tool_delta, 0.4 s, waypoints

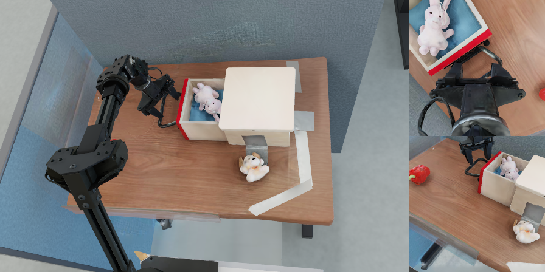R -241 688 432, 21 98 -4, -68 12 -73, 46. Camera 770, -19 88 44, 98 21 0

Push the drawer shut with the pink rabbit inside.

R501501502499499500501
